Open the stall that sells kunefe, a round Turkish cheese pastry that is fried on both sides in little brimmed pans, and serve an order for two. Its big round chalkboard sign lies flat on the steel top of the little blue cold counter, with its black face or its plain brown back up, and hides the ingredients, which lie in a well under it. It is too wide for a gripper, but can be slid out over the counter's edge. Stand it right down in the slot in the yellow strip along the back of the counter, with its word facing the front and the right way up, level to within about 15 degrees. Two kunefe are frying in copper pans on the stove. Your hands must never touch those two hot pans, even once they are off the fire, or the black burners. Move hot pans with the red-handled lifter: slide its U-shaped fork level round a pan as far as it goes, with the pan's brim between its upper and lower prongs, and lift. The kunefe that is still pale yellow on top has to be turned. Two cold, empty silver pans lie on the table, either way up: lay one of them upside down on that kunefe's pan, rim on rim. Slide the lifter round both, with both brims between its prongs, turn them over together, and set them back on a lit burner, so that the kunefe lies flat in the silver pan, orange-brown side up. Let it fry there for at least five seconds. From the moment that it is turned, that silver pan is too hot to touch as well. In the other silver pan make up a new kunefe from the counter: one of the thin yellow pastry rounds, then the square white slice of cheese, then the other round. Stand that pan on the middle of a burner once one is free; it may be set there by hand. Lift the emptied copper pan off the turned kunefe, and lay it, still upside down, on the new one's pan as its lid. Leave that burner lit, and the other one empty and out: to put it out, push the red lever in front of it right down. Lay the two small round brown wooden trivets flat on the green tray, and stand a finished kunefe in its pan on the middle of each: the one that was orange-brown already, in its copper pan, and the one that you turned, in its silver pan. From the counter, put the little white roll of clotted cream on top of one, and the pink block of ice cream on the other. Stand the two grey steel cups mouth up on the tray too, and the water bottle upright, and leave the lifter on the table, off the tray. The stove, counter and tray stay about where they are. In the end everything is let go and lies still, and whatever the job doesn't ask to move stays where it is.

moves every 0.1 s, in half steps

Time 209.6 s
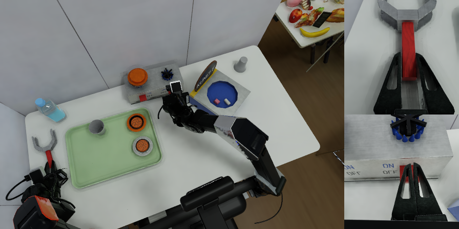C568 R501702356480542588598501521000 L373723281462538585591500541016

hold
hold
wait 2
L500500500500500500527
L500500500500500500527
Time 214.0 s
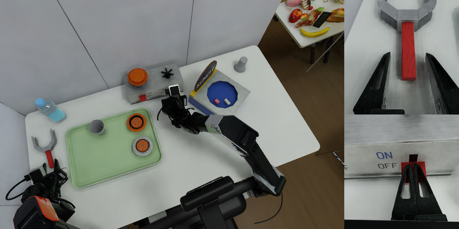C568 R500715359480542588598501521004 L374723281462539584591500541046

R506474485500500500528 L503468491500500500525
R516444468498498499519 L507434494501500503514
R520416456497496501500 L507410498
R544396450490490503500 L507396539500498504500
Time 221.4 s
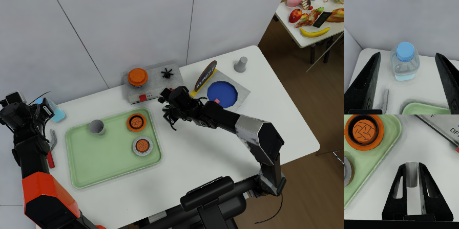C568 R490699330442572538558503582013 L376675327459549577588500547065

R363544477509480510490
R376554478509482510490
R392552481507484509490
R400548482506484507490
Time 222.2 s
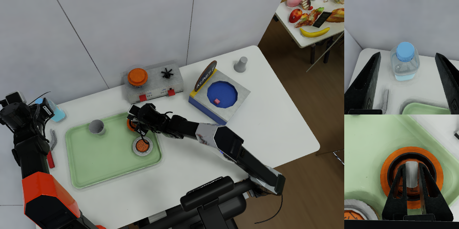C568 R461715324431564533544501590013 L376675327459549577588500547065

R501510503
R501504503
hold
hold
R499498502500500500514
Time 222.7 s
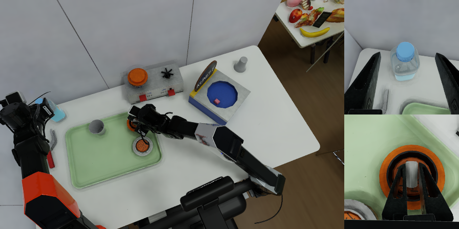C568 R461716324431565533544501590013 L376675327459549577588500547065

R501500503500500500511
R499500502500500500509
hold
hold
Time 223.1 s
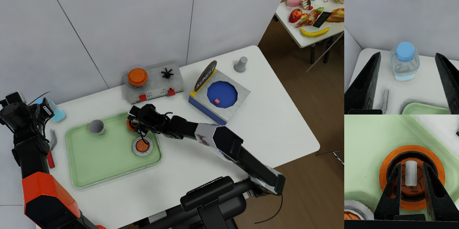C568 R461716324431564533544501590023 L376675327459549577588500547065

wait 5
R502486501500500500507
R502470501500500500507
R518448504
R533432508500504500500
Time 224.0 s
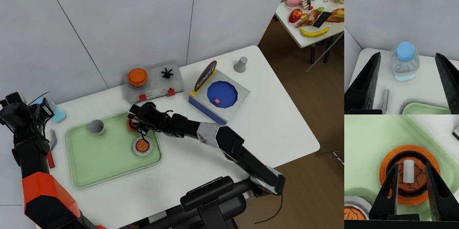C568 R463712325433566533544501590029 L376675327459549577588500547065

R578434520496510499500
R610444526495512496500
R640456531495514492500
R647460529495516492500
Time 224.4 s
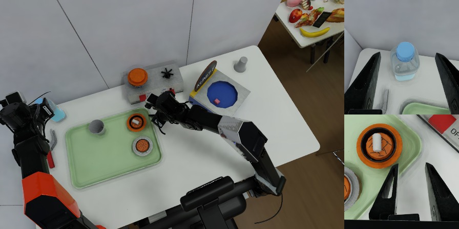C568 R484704330438570536551502586029 L376675327459549577588500547065

R650462528495516492500
R650464528495516492500
R650466528495516492500
R650468528495516492500
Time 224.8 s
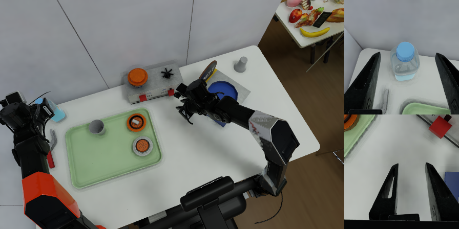C568 R513699336447576538560501580029 L376675327459549577588500547065

R650468528495516492500
R647468529495516492500
R635472527494516493500
R625476525494514493500
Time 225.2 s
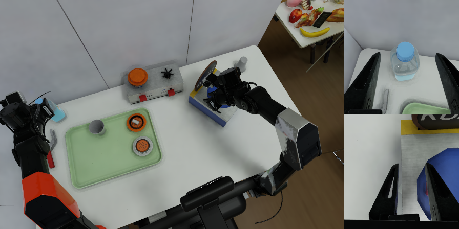C568 R540695342456581539567501574029 L376675327459549577588500547065

R584492516497510497500
R550506510501508498500
R517514500
R507514498
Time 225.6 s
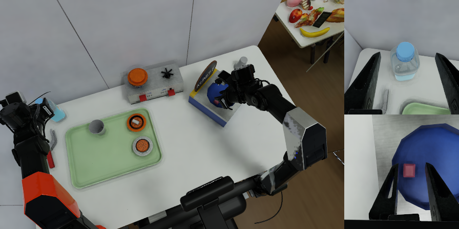C568 R549696344459582539570501571029 L376675327459549577588500547065

R501506498
hold
hold
R500496500
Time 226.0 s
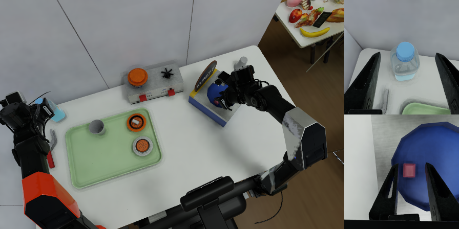C568 R549697344459582539570501571029 L376675327459549577588500547065

R500496500
hold
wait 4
R500510500
R500522500500502500500
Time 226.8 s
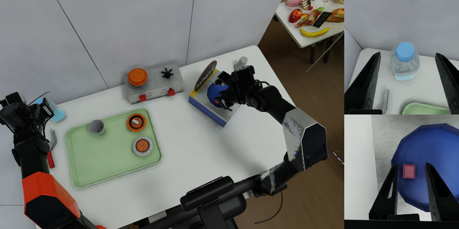C568 R549697344459582540570500571029 L376675327459549577588500547065

R501544498
R500560496
R500554494
R501540496
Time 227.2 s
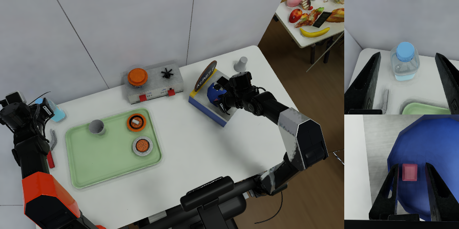C568 R550705344459581541571500571029 L376675327459549577588500547065

R498522499
R498512499
R498506499
R498506499
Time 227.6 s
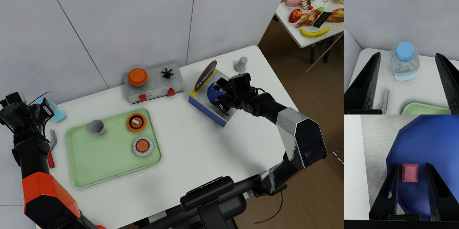C568 R550707344459582541571500571029 L376675327459549577588500547065

R500506500
R500504500
R498504499
hold
hold
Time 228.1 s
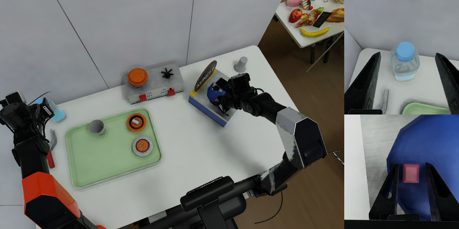C568 R549707344459582540571500571029 L376675327459549577588500547065

hold
hold
R500500500500502500479
R500500500500502500479
R500500500500500500488
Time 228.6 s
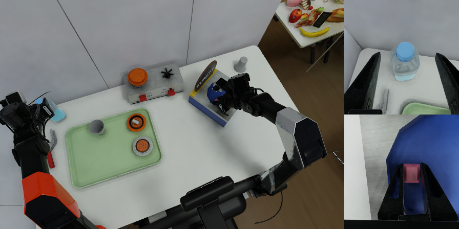C568 R549707344460582541571500570018 L376675327459549577588500547065

R500500500500500500491
R500500500500500500491
R500500500500500500492
hold
hold
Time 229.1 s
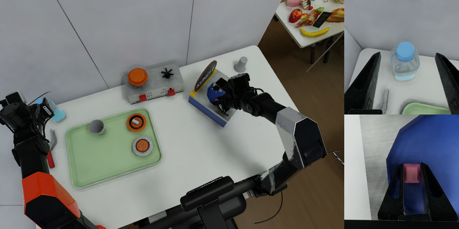C568 R549707344460582541571500570018 L376675327459549577588500547065

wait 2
R500486500
R500472500
R492450499
R485436494
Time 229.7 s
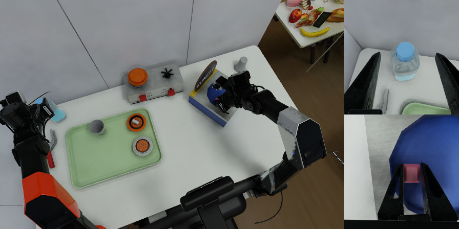C568 R549703343461583539571501570018 L376675327459549577588500547065

R455454477503492503490
R428480463503486503490
R398506441502480501490
R380518432500478500490
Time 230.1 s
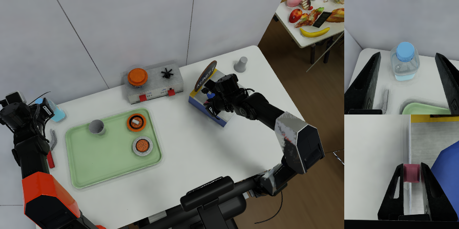C568 R534699335456582537565500576018 L376675327459549577588500547065

R372526425498476499490
R374528426499476497490
R371522429502476501490
R369522428502476501490
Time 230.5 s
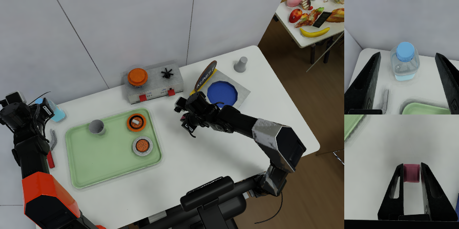C568 R509704321451582530552500585018 L376675327459549577588500547065

R371524429500476500490
R371526429500476500490
R371526429500478500490
R370528426500478500490
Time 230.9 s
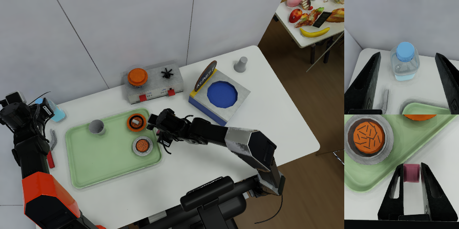C568 R484708307447582522538500592018 L376675327459549577588500547065

R389526437500480500490
R410524450501484498490
R448530472501492498490
R472538490
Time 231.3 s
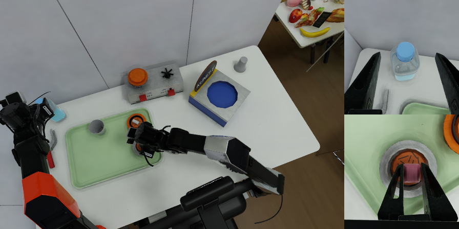C568 R469713298445582517529500596018 L376675327459549577588500547065

R492534497
R500526500
R502512501
hold
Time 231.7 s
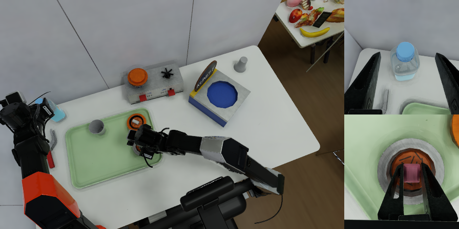C568 R469717298446582517529500596018 L376675327459549577588500547065

hold
hold
R499498502499500502514
R499498502499498502511
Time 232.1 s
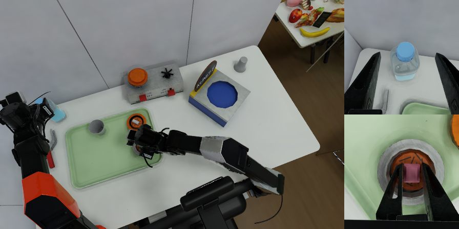C568 R469717298445582517529500596024 L376675327459549577588500547065

R500498500500498500508
hold
hold
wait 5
L495510509
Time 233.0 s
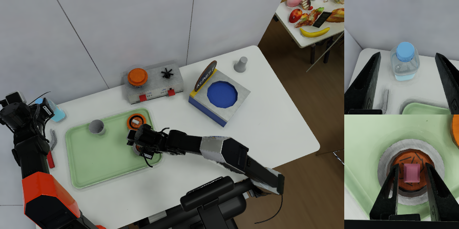C568 R469717298445582516529500596028 L376675327458549577588500547065

L490520515
L482544532
L475560544
L477556540
